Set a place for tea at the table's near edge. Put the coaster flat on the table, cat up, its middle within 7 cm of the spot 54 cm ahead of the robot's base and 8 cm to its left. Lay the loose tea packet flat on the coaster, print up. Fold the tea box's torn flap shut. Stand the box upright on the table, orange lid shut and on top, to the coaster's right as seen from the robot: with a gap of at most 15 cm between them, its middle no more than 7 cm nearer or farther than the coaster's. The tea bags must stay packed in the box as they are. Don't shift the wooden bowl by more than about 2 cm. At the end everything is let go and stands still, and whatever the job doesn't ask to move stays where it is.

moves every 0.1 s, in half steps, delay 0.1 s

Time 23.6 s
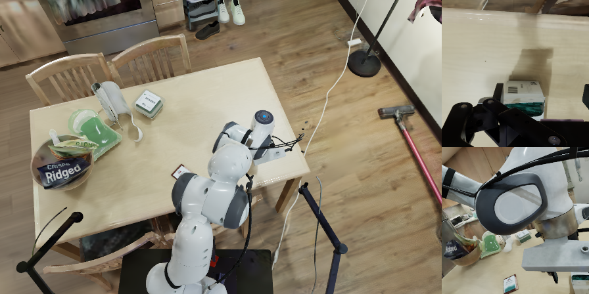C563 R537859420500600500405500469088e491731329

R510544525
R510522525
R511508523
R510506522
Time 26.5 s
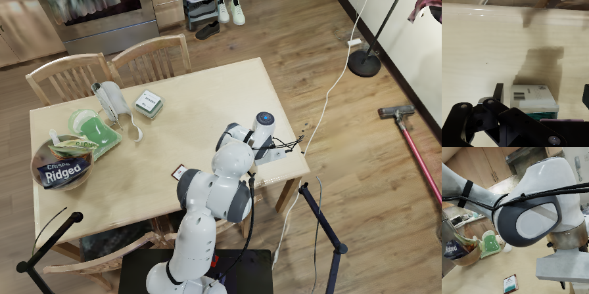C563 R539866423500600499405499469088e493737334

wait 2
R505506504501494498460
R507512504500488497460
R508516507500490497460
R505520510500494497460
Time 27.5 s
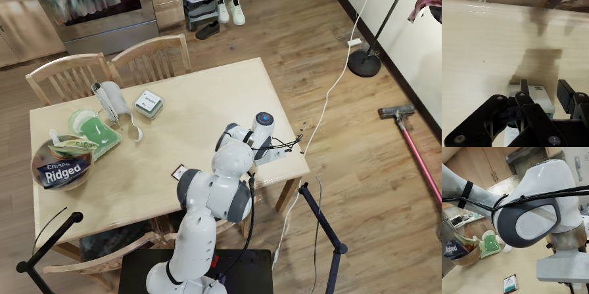C563 R538867423499600499406499465034e493737334

R503512542
R503510548
R500508548
R499508550
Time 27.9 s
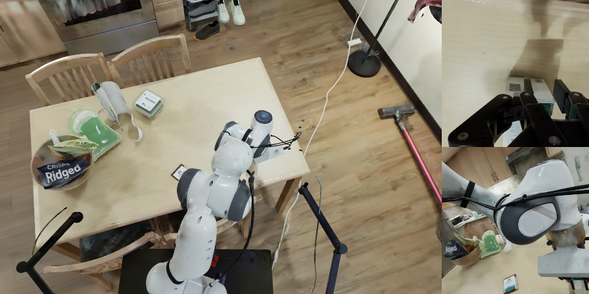C563 R537867426499600500407499464030e493738335

R498510548
R496512550497504495500
R495518551497504495500
R495522551497504495500
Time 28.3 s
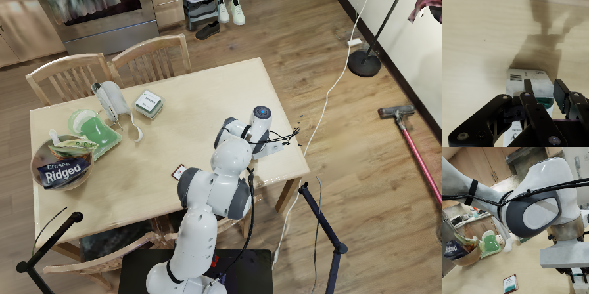C563 R535866432499600501407499463030e493741337

R496528547495504496500
R499532544495504496500
R501534538495504496500
R502534534497504495500
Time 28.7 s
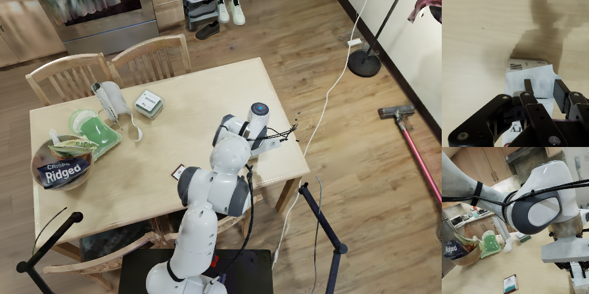C563 R533868436498600501407499464030e493744340

R503532530497504495500
R504530525497504495500
R506530521497502495500
R505530518497502495500
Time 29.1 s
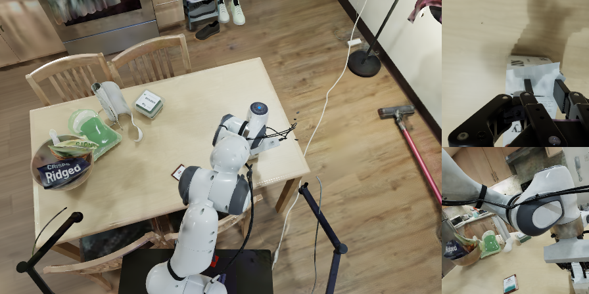C563 R533870438498600501407499464030e493746341

R507530517497502495500
R505532515497502495500
R505532515497502495500
R505532515497502495500
R504512520497502495540
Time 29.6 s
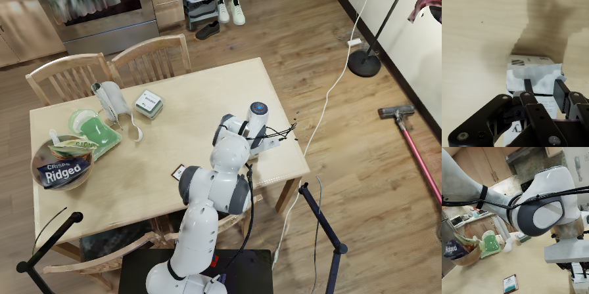C563 R533870438498600501407499464030e493746342

R502494525497502495540
R493488544497502495540
R487484560497502495540
R487486566497502495537
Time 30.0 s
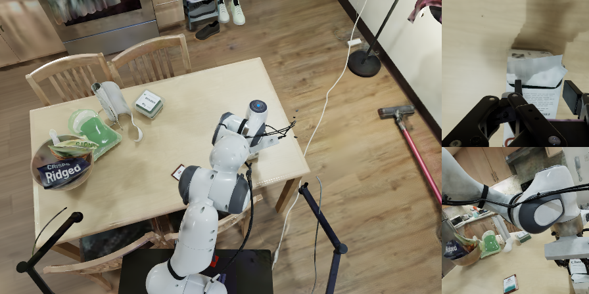C563 R531868442498600501407499464060e493748343

R487494566497502495528
R496504547497502495519
R505508531497502495510
R510510516497502495500
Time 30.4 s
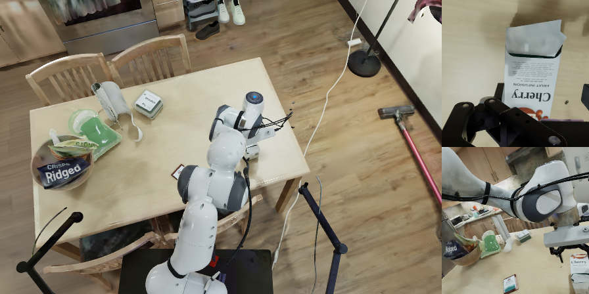C563 R529866448498600501407499464087e492751345

R511508509495502496500
R510504506495502496500
R510502506497502495500
R509502505
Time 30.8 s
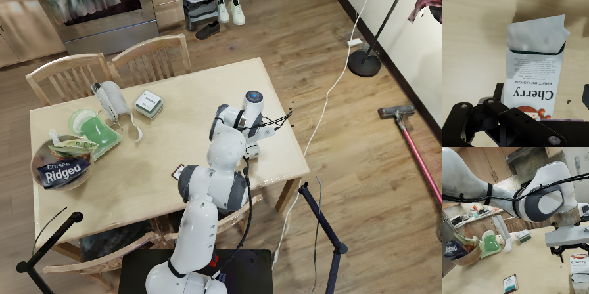C563 R529867449499600500407499464088e492753346

R505504504
R502504501
hold
hold
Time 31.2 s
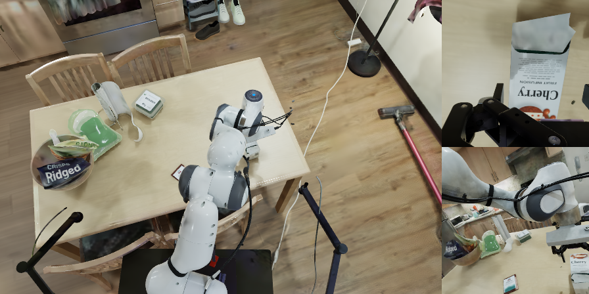C563 R530868450500600500406500465088e492754347

hold
hold
hold
hold
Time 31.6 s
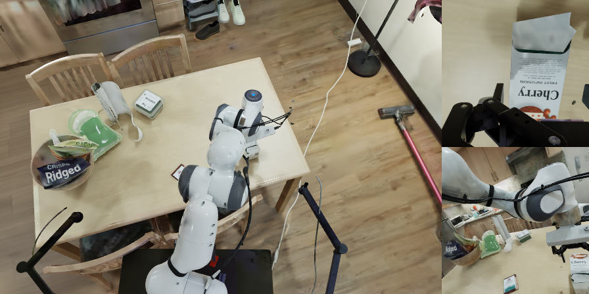C563 R530868450501600499407501464088e492755347

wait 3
R501516498499502502500
R501534498
R503552500499504502500
R503564503500506500500
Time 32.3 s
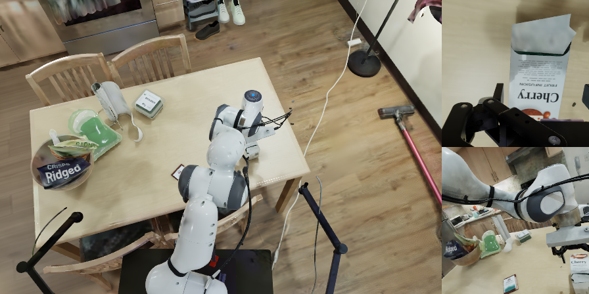C563 R530869449501600498406500465088e492755347

R505564510503506500500
R507562514506506500500
R507542517506504500500
R505524518506502500500
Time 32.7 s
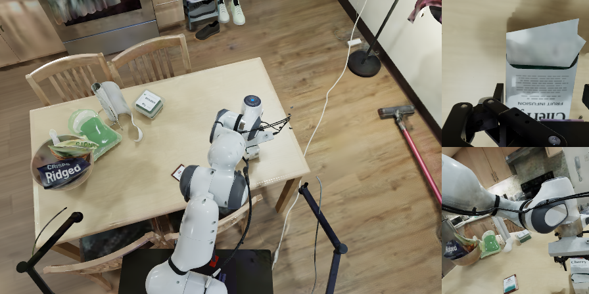C563 R530878448501600497406499467088e492759349

R505510518
R504502517507502501500
R504502514504502501460
R502504513504502501460
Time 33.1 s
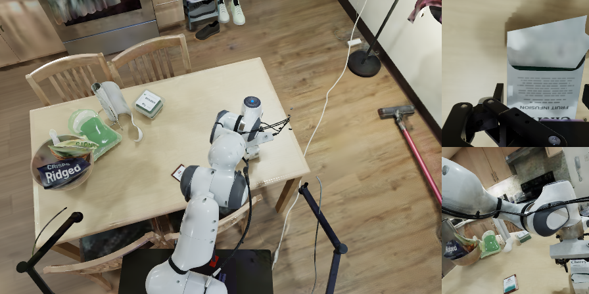C563 R530880449501600497405500468085e493761350

R502506510504500501460
R501506508504500501460
R500506506503500503460
R500506503503500503460
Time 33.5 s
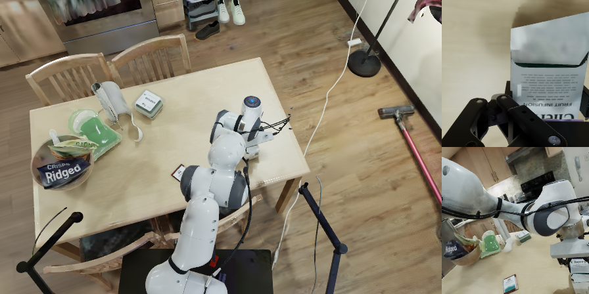C563 R530879450501600498405501468069e493761350

R500506503503500503460
R500506503
R499506502
R497506500
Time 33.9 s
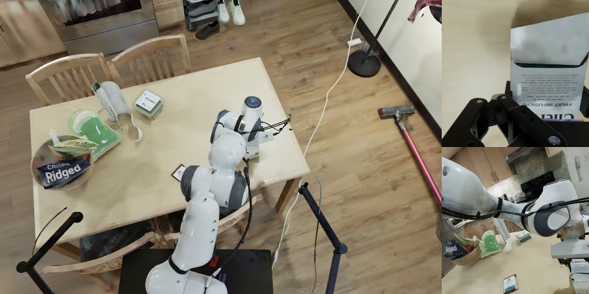C563 R531880450501600499405500469069e493761350

R497506500
R497506500
R497506500
R496506499
R496506499
R497506497
R497506497
R497506497
R497506497
R497480497
R497454497
R476442476499478502490
R455432455499460502490
R433438428497444500490
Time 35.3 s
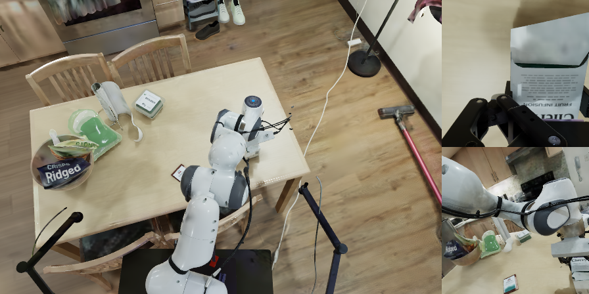C563 R530878451501600500406501465068e493760349

R419448405496434499490
R415456388496428499490
R414462380494426498490
R415464375494426498490
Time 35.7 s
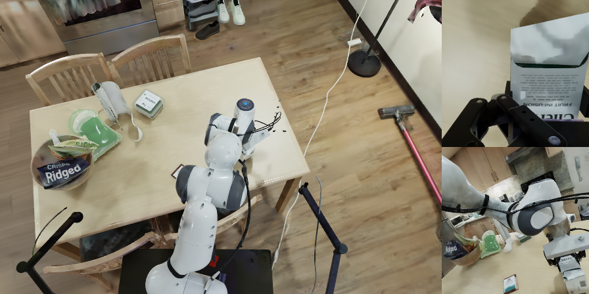C563 R518875443499600501424500435068e490749344

R418464375495424496490
R420464376497424497490
R420464376497424497490
R427464383498428496490
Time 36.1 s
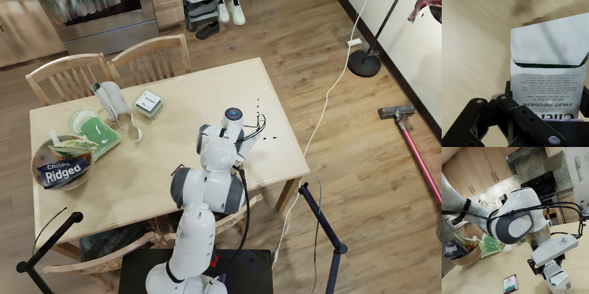C563 R508874432499600501448500414068e488740338

R435464390498434496490
R453482408498448496490
R469500423498460496490
R486510443498474496490
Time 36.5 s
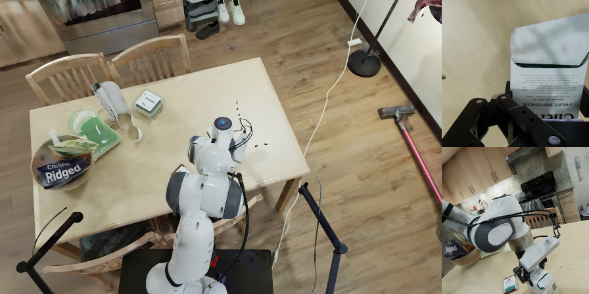C563 R498874422498600501475500403068e487733333

R496516456498484496490
R501510469498490496490
R501508477498492496490
R503504481498492496490
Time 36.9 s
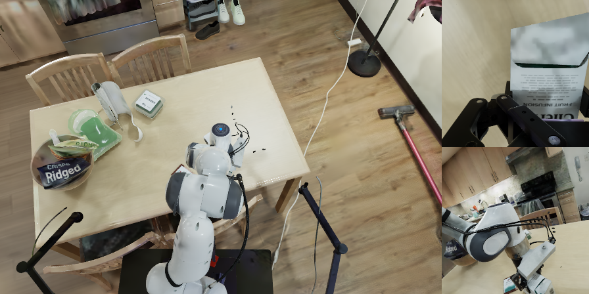C563 R497878418499600501481500402068e487733333

R503500481498492496490
R505496483498494496490
R505492483498494496490
R505492483498494496520
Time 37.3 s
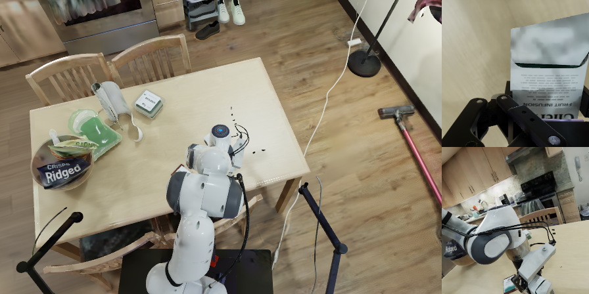C563 R497879418499600501481501402068e487734333

R503492481498494496520
R503492481498494496520
R503490481497496497513
R502490486
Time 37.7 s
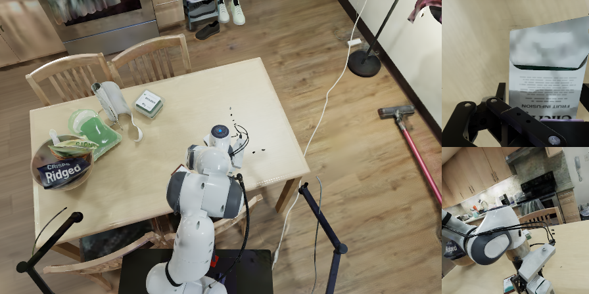C563 R497880417500600500483500401086e487734333

R501488490
R499488492
R498490493
R497494495
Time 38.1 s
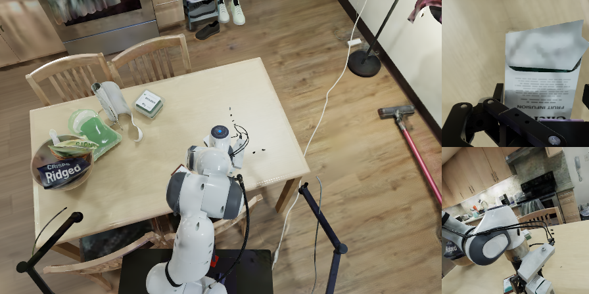C563 R497879416500600500484500401088e487733332

R498498496
hold
hold
hold
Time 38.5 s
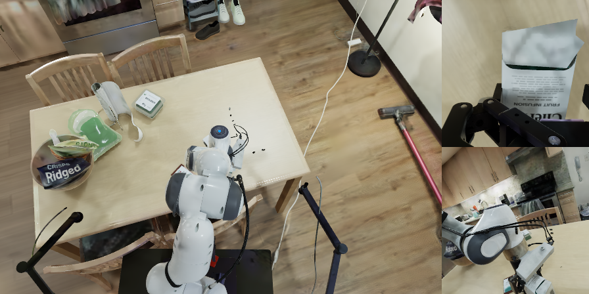C563 R497878415500600500484500401088e487732332

hold
R498502509499500492500
R498502514498500485500
R494502519495500472500
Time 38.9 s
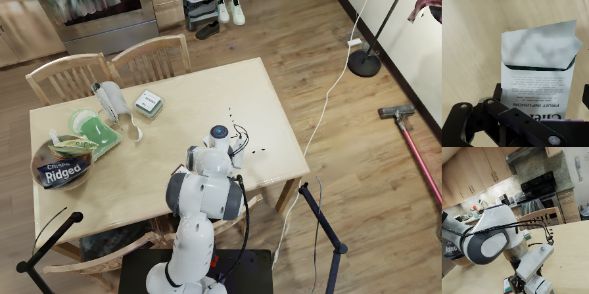C563 R497878415502600499484500401088e486732332

R490500523495500463500
R487500524494500455500
R486502522494502449500
R487506521494502447500
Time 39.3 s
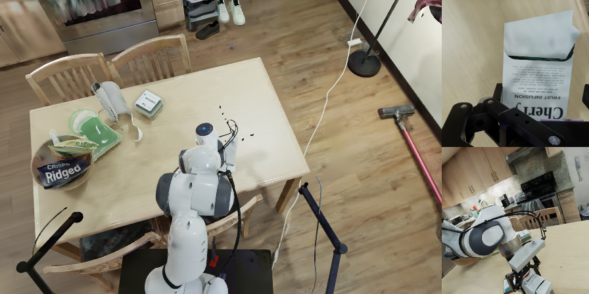C563 R496877416522597495485499401088e477733334

R490508523493502444500
R492510525493500444500
R492512527493500444500
R492512527495500445500
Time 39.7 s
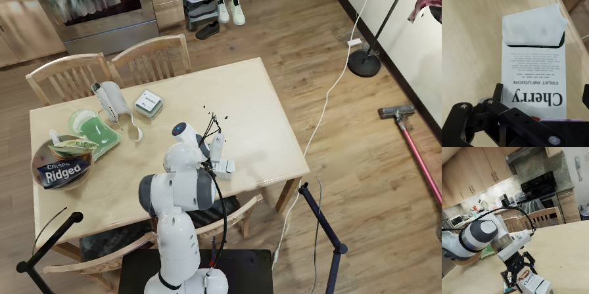C563 R494876415545589491484498401088e466735336

R492512530495498445500
R492512530497498449500
R492512530497498455500
R493510520499498465500
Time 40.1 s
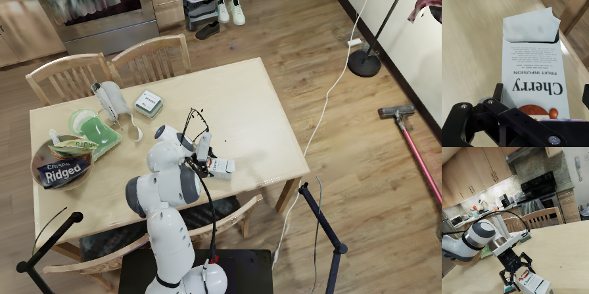C563 R492875415568572487483497401088e455742340

R494510510500498473500
R496508510502498483500
R498506511502498489500
R498506514502498491500
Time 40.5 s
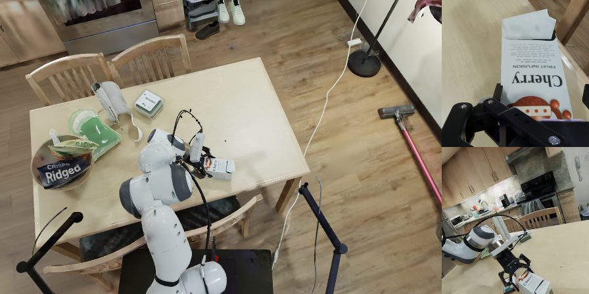C563 R492876415574566486483498401088e450746342

R500506516502498494500
R497506516502498494500
R495508514502498494500
R494508513
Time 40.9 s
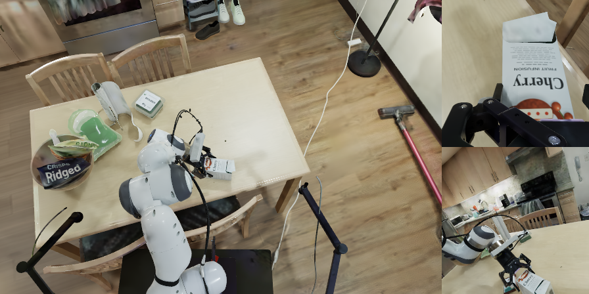C563 R492876415575565486483498401088e450746342

R495508509
R498504506
hold
hold
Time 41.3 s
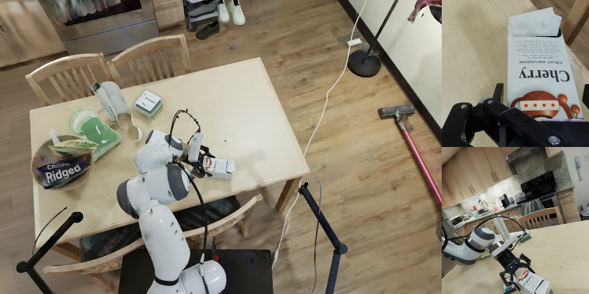C563 R491877417577563487484499401088e448749343

R501496498
R500498497
R498500496
R498500496
R498500496
R498500496
R498500496
R498500496
R498500496
R498500496
R498500496
R498500496
R498500496
R498500496
R498500496500500503460
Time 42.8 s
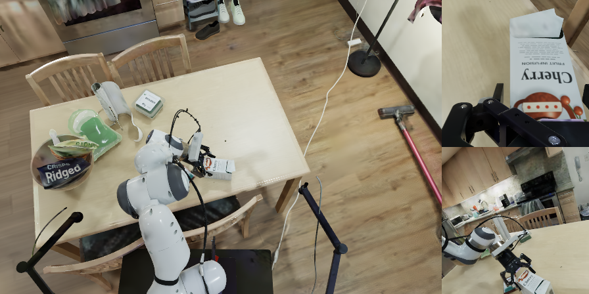C563 R491877417577563487484500401088e448749343

R498498496500500503460
R500498497500500503460
R500500497500500503460
R500502500499500502460
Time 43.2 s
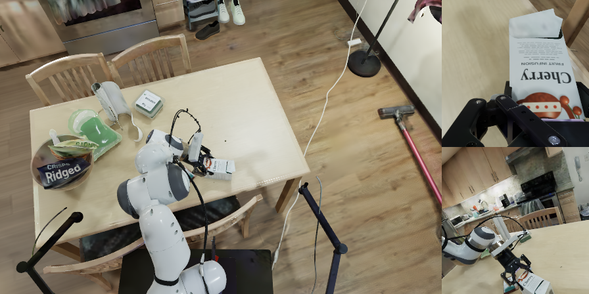C563 R491876417576563487484500401070e448748342

R499502502500498500460
R500502503500498500460
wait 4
R502482504504498511490
R503464503504500522490
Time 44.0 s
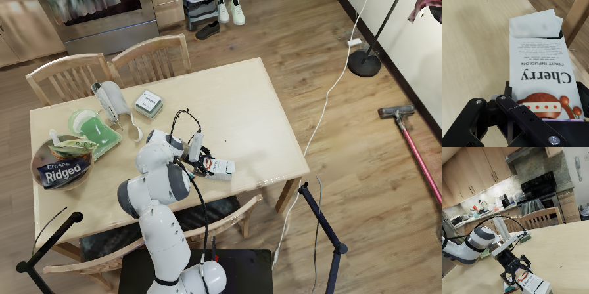C563 R491877416576564487484499401069e449747342

R510448501507500538490
R515438495508502552490
R519440487510502562490
R517448483510502567490
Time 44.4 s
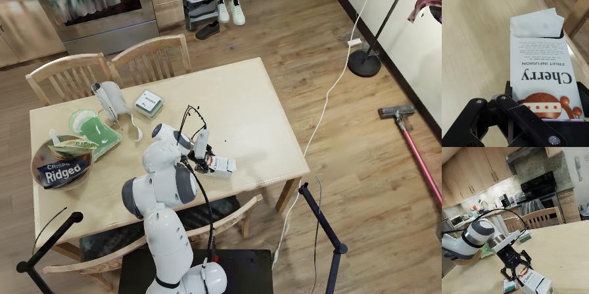C563 R493871419560580490484500401069e458738337

R516458479510502567490
R513466479510500567490
R507476483510500567490
R508482485513500567490
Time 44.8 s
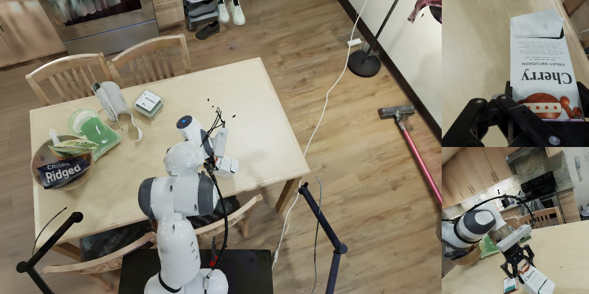C563 R495866417532595494483499401069e470729330

R508488488513498567490
R508494491511498566490
R508500494511498566490
R507506498511498566490
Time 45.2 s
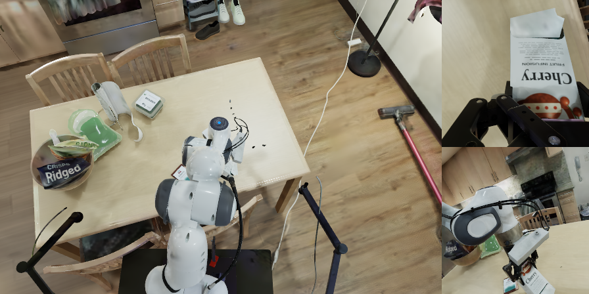C563 R497864416496600500483500401069e483726325

R504512498510498567490
R503520500510498570490
R502522510509498566490
R501524517510498562490
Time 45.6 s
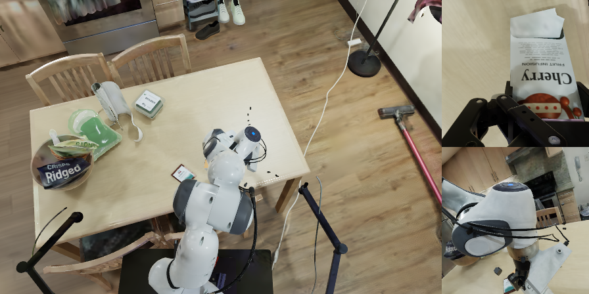C563 R500865412461592507483500402069e496728323

R497522524508498552490
R493518526506498545490
R490522526505498534490
R489526525504498525490
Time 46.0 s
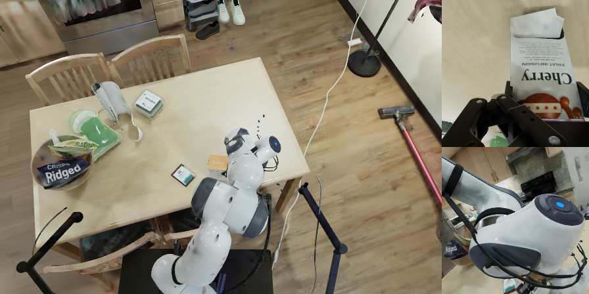C563 R501868413443582510483500402069e505733324

R487526521503498518490
R487522518501498514490
R488516516501498511490
R492512515499498510490
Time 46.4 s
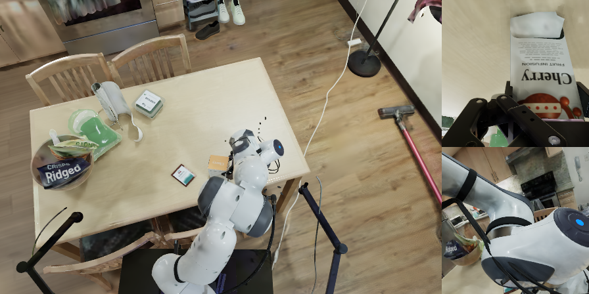C563 R500871414440579511483500401069e508737326

R494508513501500508490
R495506512501500508490
R494504510501500508490
R495504512501500508490
R495504512501500508490
R495504512501500508490
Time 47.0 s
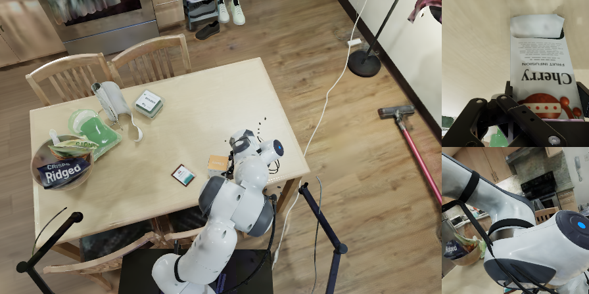C563 R500872414440579511483501401069e509738326

R495504509499498507490
R496504507
R499502504
hold
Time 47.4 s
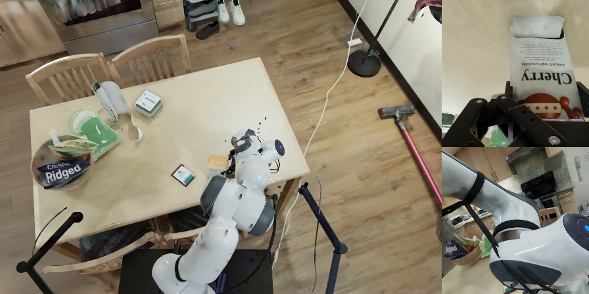C563 R500873415437577510484500401069e510739327

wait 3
R500500497
R500500497
R498500496
R500500497
R500500497
R498500496
R498500496
R500500497
R500500497
R500500497
R500500497
R500500497
R500500497500500500520
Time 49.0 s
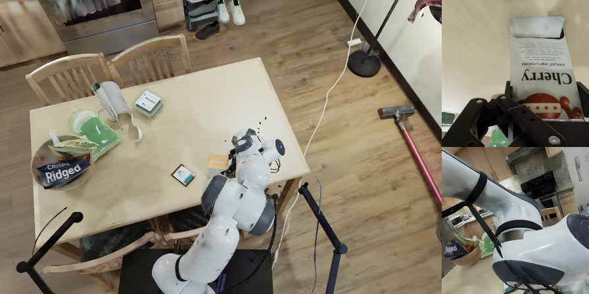C563 R500873416437577510484500401069e510740328

R500500497500500500520
R500498497500500500520
R500498497500500500513
hold
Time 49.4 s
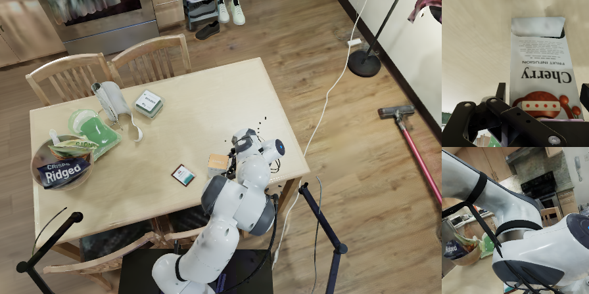C563 R500873416437577510484500401088e510740328

hold
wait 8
R521490497500500494500
R541478493498500490500
R557452489497500479500
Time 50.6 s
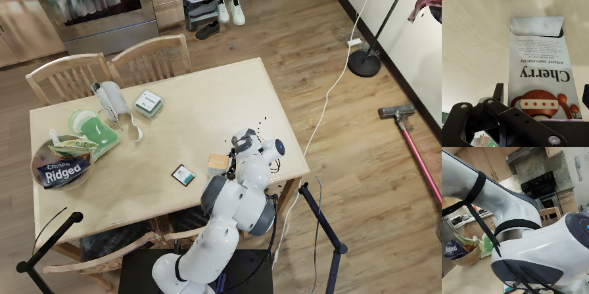C563 R500872415437577510484500401088e510739327

R563428489495502472500
R545400491492502464500
R524382491490504460500
R504394493490504462500
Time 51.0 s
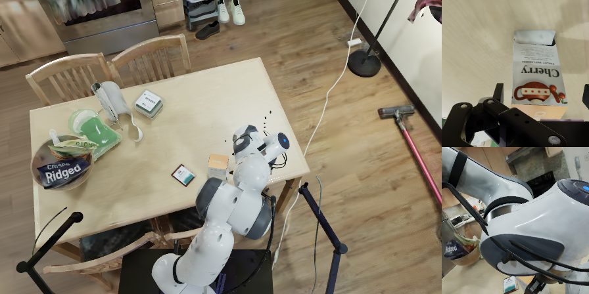C563 R510860415450586509485501401088e504732322

R494412492491504468500
R495450490493504478500
R501482490495504488500
R507502492497504495500
